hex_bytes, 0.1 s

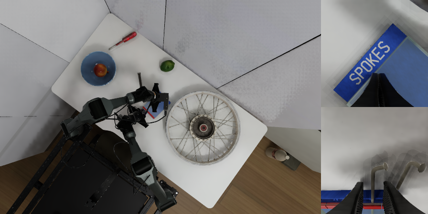R -98 1354 35, 35 90 26, -65 3 76, 19. L 4 1341 115, 36 93 -2, -7 1 -100, 0. Camera 1371, 0 100 5, 100 0 0

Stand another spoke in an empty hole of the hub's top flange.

800800800800800800D018008008008048007F7FFF
